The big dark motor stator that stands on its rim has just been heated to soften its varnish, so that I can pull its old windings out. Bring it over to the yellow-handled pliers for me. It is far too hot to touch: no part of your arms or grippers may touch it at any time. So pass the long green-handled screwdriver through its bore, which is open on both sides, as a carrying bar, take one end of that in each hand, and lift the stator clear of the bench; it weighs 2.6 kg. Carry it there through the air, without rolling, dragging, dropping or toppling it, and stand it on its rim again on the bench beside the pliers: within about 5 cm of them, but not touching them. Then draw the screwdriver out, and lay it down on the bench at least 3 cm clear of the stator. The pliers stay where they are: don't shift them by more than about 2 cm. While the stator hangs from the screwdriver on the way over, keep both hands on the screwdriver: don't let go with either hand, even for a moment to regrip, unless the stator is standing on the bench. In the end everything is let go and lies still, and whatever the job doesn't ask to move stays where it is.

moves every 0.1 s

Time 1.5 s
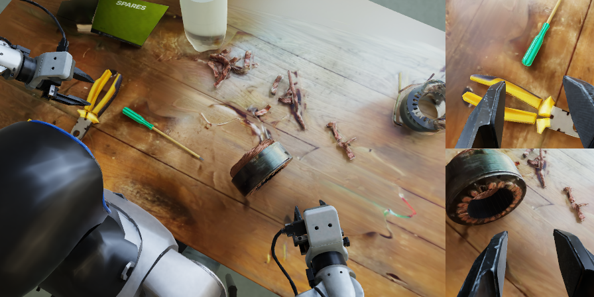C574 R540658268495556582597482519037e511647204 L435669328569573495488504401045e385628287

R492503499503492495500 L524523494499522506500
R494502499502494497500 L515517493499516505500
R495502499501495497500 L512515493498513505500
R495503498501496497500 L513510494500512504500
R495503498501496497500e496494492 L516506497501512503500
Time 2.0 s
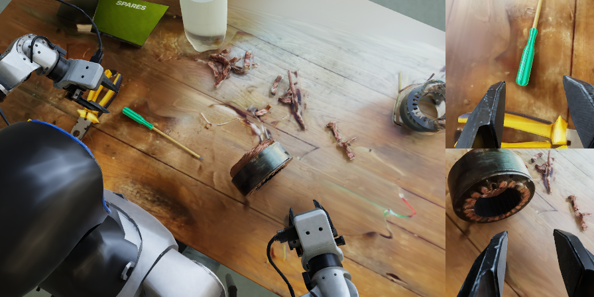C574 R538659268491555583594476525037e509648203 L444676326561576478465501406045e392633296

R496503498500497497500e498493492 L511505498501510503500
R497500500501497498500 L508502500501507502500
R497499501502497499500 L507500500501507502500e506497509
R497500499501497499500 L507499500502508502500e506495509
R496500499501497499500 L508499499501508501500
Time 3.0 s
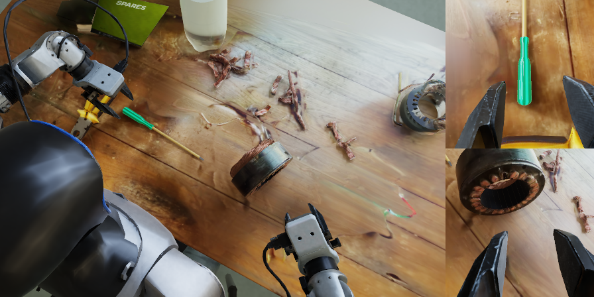C574 R536661266489555583590471532037e507645200 L449680324550579466447497415045e398636302

R498497501 L503494503503501499500e500493503
R499498501 L504493503502501498500
R499498501 L505493502502501498500
R499498501 L504493503502501498500
R499498500 L504493503
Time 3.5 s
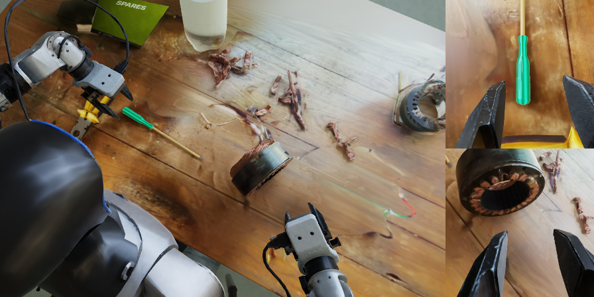C574 R536661267489555583590471532037e507645200 L449680324550580466446497416045e398635302

R499498500 L504493504502501498500
R498498500 L504493504502501498500
R498498500 L504493503502501498500
R498498501 L504493503502501498500
R498498501 L504493503502501498500
R498498501 L504493502502501498500
R499498501 L504493503502501498500
R499498500 L504493503502501498500
R498498500 L504493503502501498500
R499498500 L504493503502501498500
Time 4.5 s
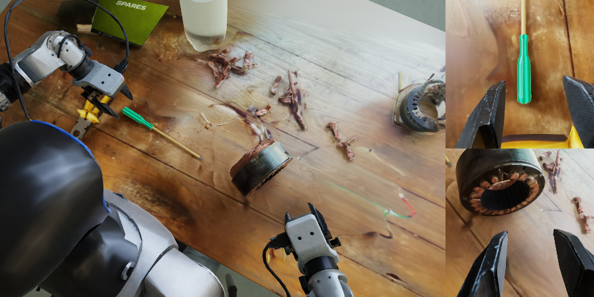C574 R536661267489555583590471532037e507645200 L449680324550580466446497416045e398635302

R499498501 L504493503502501498500
R498498501 L504494502
R498498500 L502496501
R499498500 L501497501
R499497500 L501498501
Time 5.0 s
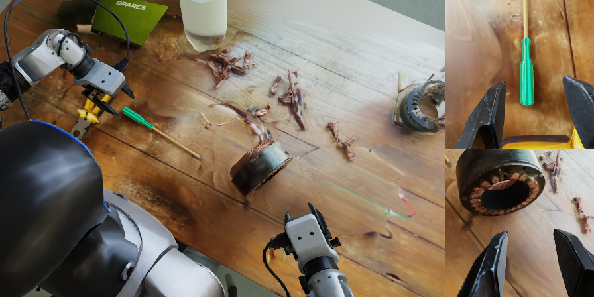C574 R536661267489555583590471532037e507645200 L450679325551579466445499416045e399635303

R499497500 L500498501
R499497500 L500498501
R499498500 L500498501
R499498500 L503509500501499500493
R499498500 L505518500501499500493
R499498500 L505524499
R499498500 L501518499
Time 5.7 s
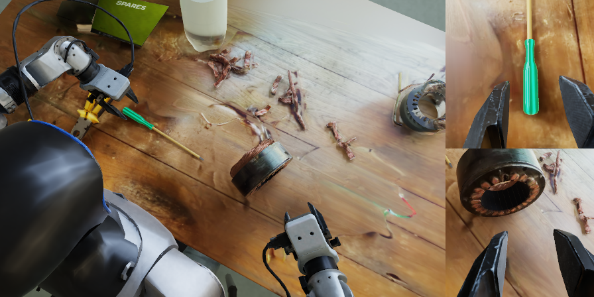C574 R536661267488555583590471532037e507645200 L452684324552579467446500416038e400637303

R499498500 L500515499
R499498500 L501513499
L502514499
L502512499
L501511499e502500502
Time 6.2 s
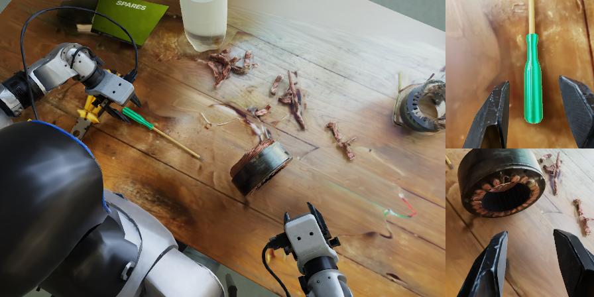C574 R536661267488555583590471532037e507645200 L453689324551579467446500416038e401640302

L501510499e502499502
L501509498
L502509498
L503506498
L501505499500500500462
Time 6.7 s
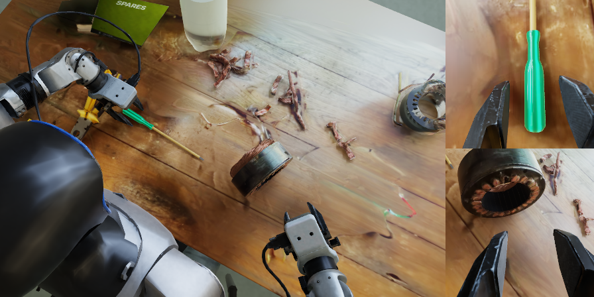C574 R536660267488555583590471532037e507645200 L453692323551579467446500416031e402640303

L500503500500500500462
L500502499500500500477
L500502499500500501485
L500502499500500501484
L500502499500500501484
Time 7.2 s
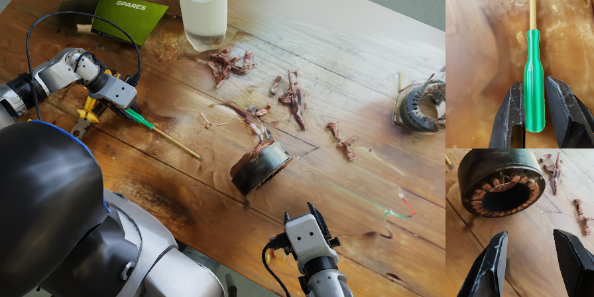C574 R536660267488555583590471532037e507645200 L453692323551579467446500416016e402640303

L500502499
L500502499
L500502499
L500502499
L499502499
L499502499
L499502499
L499502499
L499502499
L499502499
L505495504503503497490
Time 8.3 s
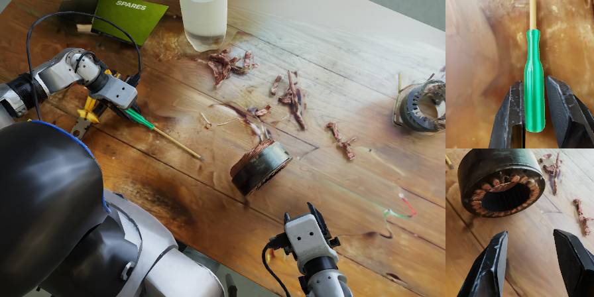C574 R536660267488555583590471532037e507645200 L453692323551579468446501416016e402640303

L510487509507506493490
L520479514511510489490
L528472518513511486490
L534473520514511486490
L535477519513511487490
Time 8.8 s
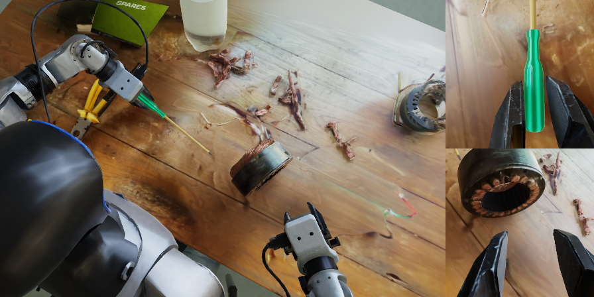C574 R536660267488555583590471532037e507645200 L464684329559576472437522426016e407640306

L528484514510508490490
L527485514509507491490
L527486513509507491490
L529485513509508490490
L518491509506505494490
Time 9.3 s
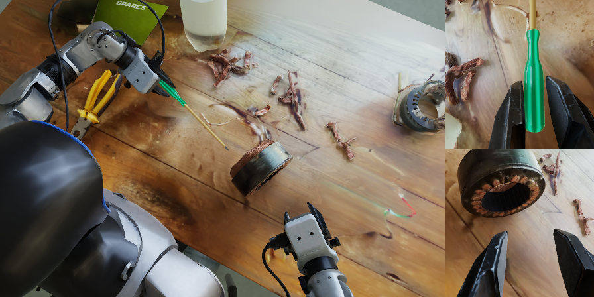C574 R536660267488555583590471532037e507645200 L475679334565571474433538437016e416641310

L515492507505504495490
L515491507505504495490
L517489506505504494490
L514491506505504495490
L511492504504503495490
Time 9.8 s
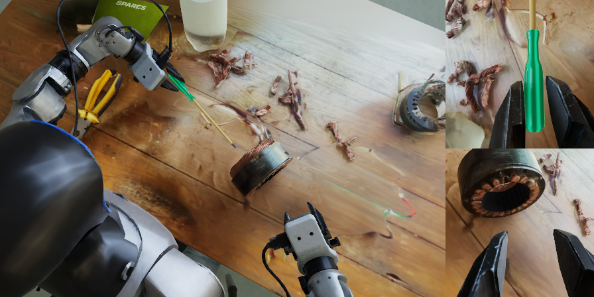C574 R536660267488555583590471532037e507645200 L481677337568569475432546443016e422641312

L511492504503503496490
L510491503503503496490
L511491503503503496490
L510492503503503496490
L509492503503502497490
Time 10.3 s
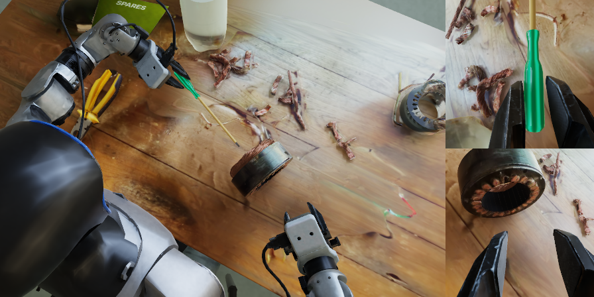C574 R536660267488555583590471532037e507645200 L483676338569567475432550446016e426640313

L506493502502502498490
L505494500
L505493501
L504494500
L504494500
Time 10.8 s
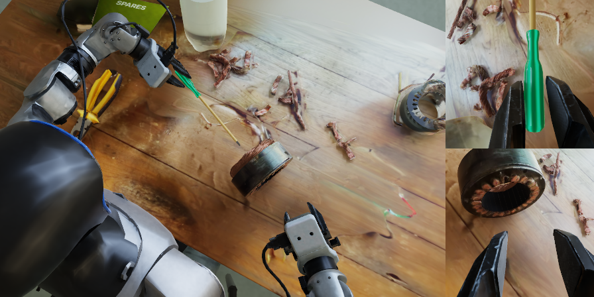C574 R536660267488555583590471532037e507645200 L484676339570567475432551447016e427640313

L504494499
L505494499
L505494499
L504495500
L504495500
L504494500
L504494500
L504494500
L504494500
L504495500
L504494500
L504494500
L504494500
L504494500
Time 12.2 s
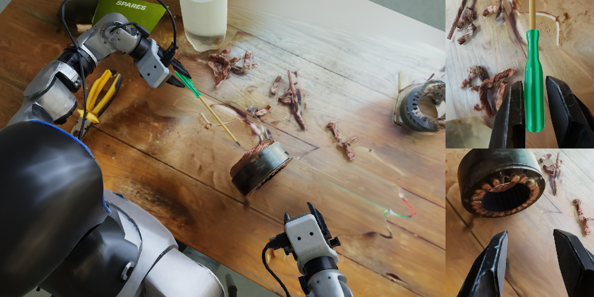C574 R536660267488555583590471532037e507645200 L484676339570567475432551447016e427640313

L504494500
L505494499
L505494499
L505494499
L504494500
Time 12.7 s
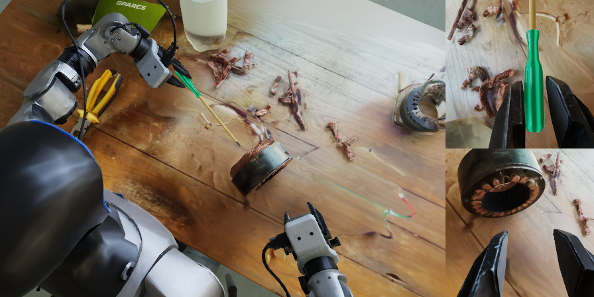C574 R536660267488555583590471532037e507645200 L484676338570567475432551447016e427640313

L504494500
R500504501501496498500 L513494488
R500507502501492496500 L523494477
R499508501500493497500 L521493479
R498509502500493497500 L524492478
R498509502500492497500 L525493475
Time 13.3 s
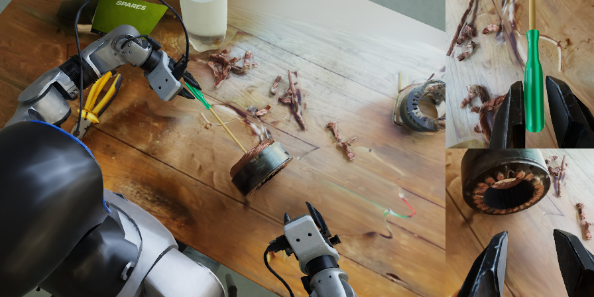C574 R536662267485554582587467538037e508646200 L490676331570567475432551447016e424642311

R499510503501491496500e507498502 L529494469
R498511503500491496500e507496501 L530493467
R498511503501492496500 L530493467
R498510503501493497500 L527494470
R499508503501494497500 L521495478
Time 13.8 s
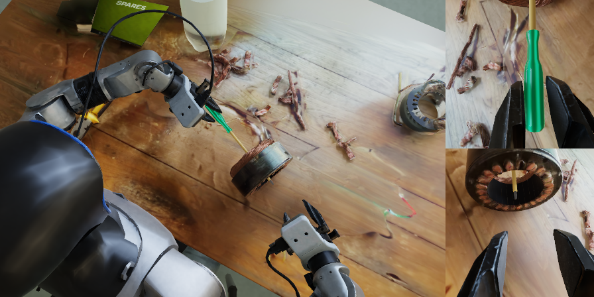C574 R536667268478555581579461548037e511645202 L501675317570567475432551448016e426646309

R498507502500494498500 L517495482
R498506502500495498500e505496500 L515495485
R498505501500496498500e506495499 L514495485
R498503502501496499500 L512495487e509506496
R498503502501497500500 L511494489e508506496
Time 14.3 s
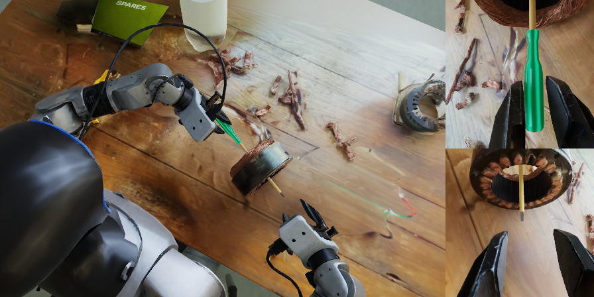C574 R536669268475556579575459552037e512645202 L506676311570568475432551447016e429648308

R499502501 L509494492
R498502502501497500500 L508493495
R499502502 L508493493
R499502502501497499500e504496500 L508494492
R499502501e504495499 L508494492
